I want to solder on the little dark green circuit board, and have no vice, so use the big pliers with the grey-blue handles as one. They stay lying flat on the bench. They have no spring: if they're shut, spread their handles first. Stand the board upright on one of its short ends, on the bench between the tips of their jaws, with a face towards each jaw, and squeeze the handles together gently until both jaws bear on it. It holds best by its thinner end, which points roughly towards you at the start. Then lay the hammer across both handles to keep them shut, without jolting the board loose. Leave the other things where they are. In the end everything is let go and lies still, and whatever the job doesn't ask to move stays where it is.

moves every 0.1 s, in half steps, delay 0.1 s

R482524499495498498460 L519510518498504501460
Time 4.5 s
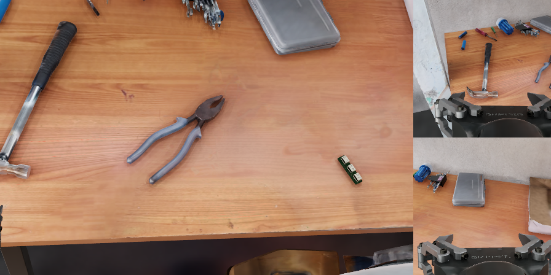C557 R621663376472559576593498537102e670617233 L454660328515558580598500482102e469615180

R463550497489496496460 L540522534498508501460
R454562497487494495460e534480555 L554524546498510501460
R471540498492496497461e540462548 L533518529497506499460e448498522
R472540497491496495473 L533514529497506499460e440494523
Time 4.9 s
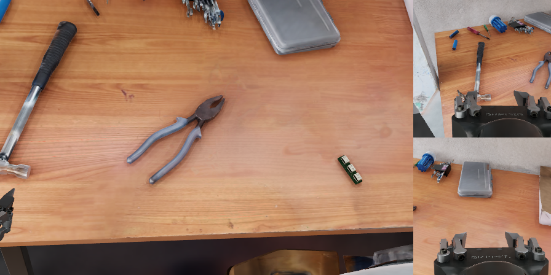C557 R615671375471564571592498539056e673616239 L461663334518559579598500478056e463619185

R464554494489496494484 L539526533496508502460
R454562495487494495500e517498567 L552526542498510501473
R471540500491496495500e524478557 L530518528498506501486e453504532
R476538500490496493500 L531518530497506499500e445500538
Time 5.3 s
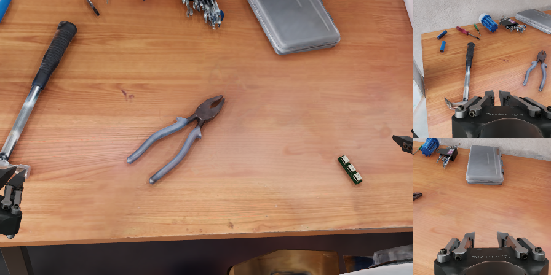C557 R608681374472570566591498541035e677615249 L469667341522560577596500473009e453621192

R468546497486496493500 L541528536496508502500
R459552497484496494500e494524560 L552530542496510502500
R470536503482496490500e513484586 L551528545498510501500e448520570
R486522502479496488500 L550528547498508501500e443514577
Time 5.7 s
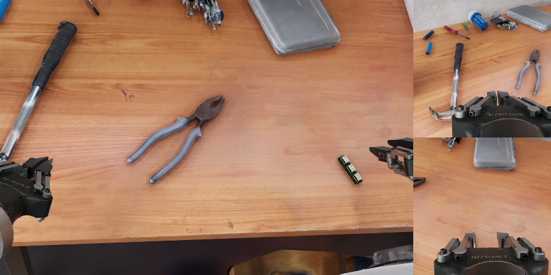C557 R602690373473578557590499544035e678616260 L478672349526562574595500468005e444625202

R494510507480496485500 L549530544496508502500
R495512504480496485500e519420623 L551532540496510500500
R498512505480496485500 L549532544496510500500e467520581
R502510508480496485500 L546534543496510502500e463512583
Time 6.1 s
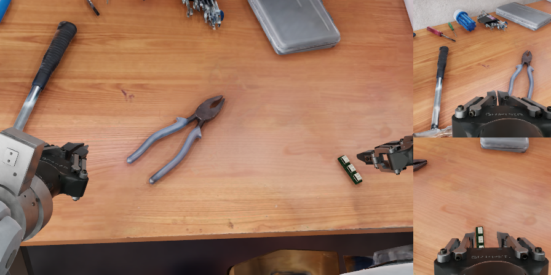C557 R598694372479588543589499546035e681604283 L488677358530563571592499462005e436629218

R499510507475496483500e480414628 L547536540489512509500
R498512510474496481500 L552542536481516511500
R501508511482498484500e464422609 L528526527488514512500
R505508515481498482500e448412612 L523536522484512514500e447436634
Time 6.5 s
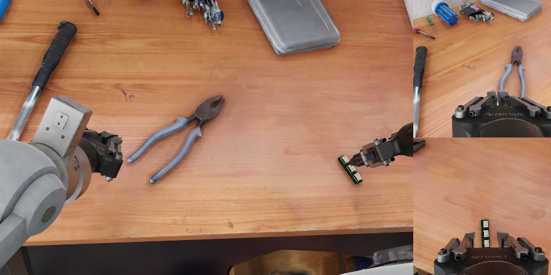C557 R596697371486596526588500548035e677590305 L499683365534570563589499454005e423625243

R501514506472496482500 L541544523478516514500e455420675
R500504515483496486500 L521530528485512516500e474438635
R505506515484498485500 L518534525485512516500e493444624
R502514499478498486500e407420585 L527538521482514513500
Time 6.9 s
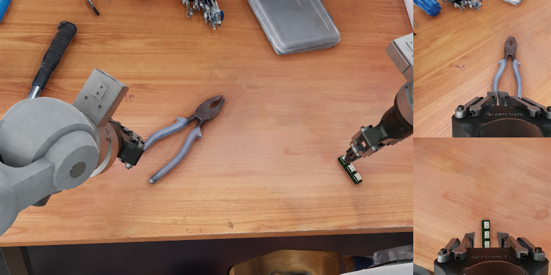C557 R595700371496600507587500549035e663573326 L507691369533581549583499445005e417612271

R497508512483496486500e393416584 L525530526486512513500
R508502518493498490500 L508520516493506508500
R509504511494498492500 L508516512494506507500
R503506501490500492500e434462535 L511518510492506506500e517466561
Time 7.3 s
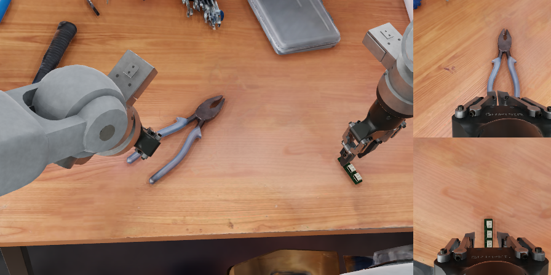C557 R594701372502600499586499551035e650563337 L511695373531586541580500440005e419605288

R498504505490498493500e421456539 L516514515492506506500e520464563
R503502512495498494500 L507514515494504507500
R508502507495500494500 L509512509495504504500
R501504502494500496500e447476518 L507510506495504503500e513478534
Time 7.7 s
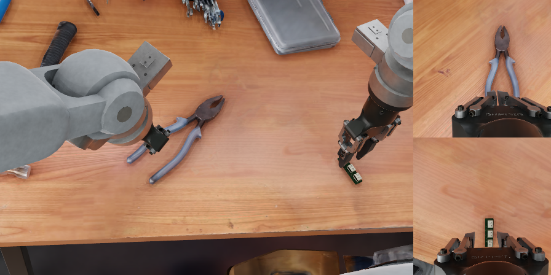C557 R594702372506600492586499551035e638557343 L514698375529589536578499437005e422600298

R500502504496498495500e442474518 L505508506495504504500e514472535
R506500508497498495500 L506508508497504503500
R503500505496500495500 L508508507497502503500
Re448480511 L503506505e513474527
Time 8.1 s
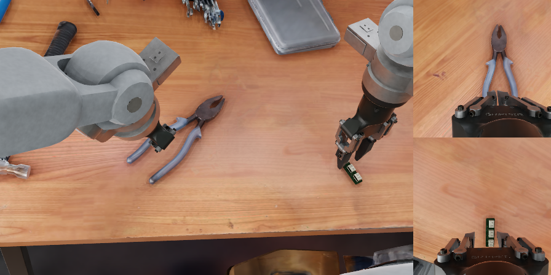C557 R594702371508599488586499551035e629554346 L516700375528591532576499435005e425597304

R503500505e461482507 L502502504e507474521
R505498506 L495500504
R503500503 L496502502
hold
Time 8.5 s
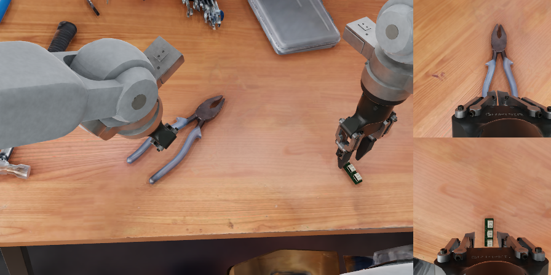C557 R594702372509599488586499552035e625552347 L516700376528591531576499435005e426594306

hold
hold
hold
hold
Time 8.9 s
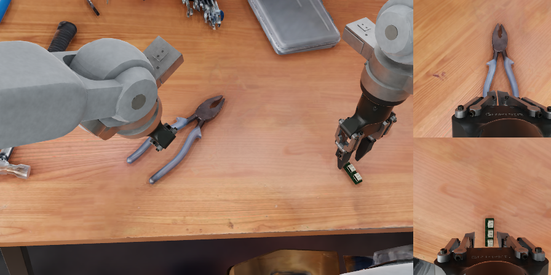C557 R594702372509599487586499552035e624552347 L516700376528591531576499435005e426594306

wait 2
R498502505 L504502498
R498504510 L505506497
R501508511e466496507 L505508497e509478520
R500510509e459494508 L505512496498502501500e512470525
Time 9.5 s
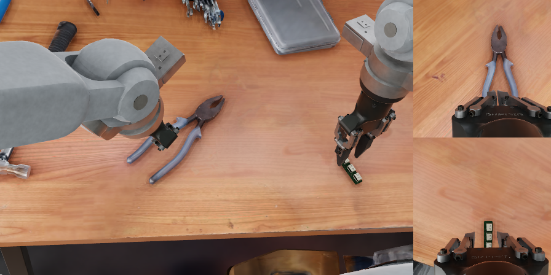C557 R593703373508599487586500551035e622552347 L517701376528591531576498435005e427593307

R505506511 L500508500
R502506510 L504508500
R502508504 L507510497e514480520
R500512500e476502505 L509512496e516472526
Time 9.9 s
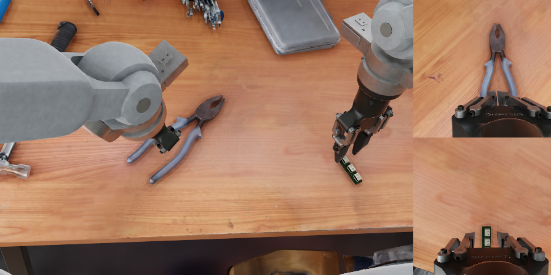C557 R593704375509599488586499551035e618552348 L518702376528591531575499434005e428590310

R501510502e474500505 L502510499
R503508501 L500506500
R504510500
R502512495 Le510470517
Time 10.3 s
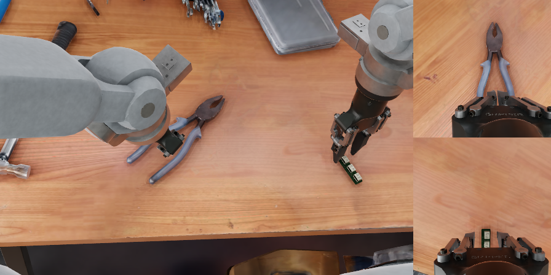C557 R593705376509599488586499552035e615552349 L519704376528591531575499434005e431587314

R500510496 Le514464520
R501510497 L496498502
R502510499
R501510497e486506504
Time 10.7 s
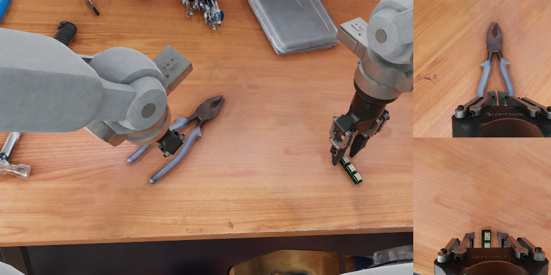C557 R594707375509599488586499551035e614553349 L519704376528591531575499434005e432584316

R499510498e486504502 Le515468517
R500500500
L500500500
R500498500 L501502497
